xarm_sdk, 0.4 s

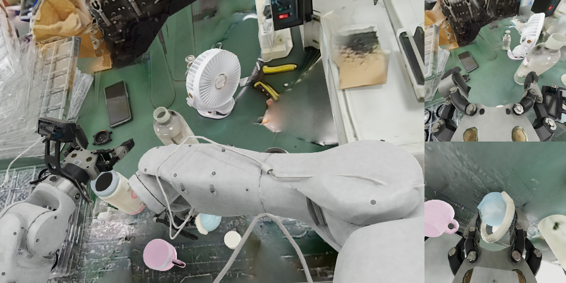R 326 36 40, 3 4 -100, 77 -64 0, 64. L 449 236 191, 94 -16 -30, -17 -98 -2, 120. Camera 147 -205 759, 43 29 -85, 14 -96 -26
right.set_servo_cartesian([326.2, 35.7, 39.7, -180.0, -2.9, 50.5])
right.set_gripper_position(454)
left.set_servo_cartesian([449.4, 235.7, 190.6, -175.9, -72.2, -13.9])
left.set_gripper_position(850)

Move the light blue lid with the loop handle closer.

right.set_servo_cartesian([325.9, 36.1, 39.6, -180.0, -2.9, 50.6])
right.set_gripper_position(652)
left.set_servo_cartesian([447.8, 235.0, 202.8, -177.6, -71.4, -14.7])
left.set_gripper_position(736)
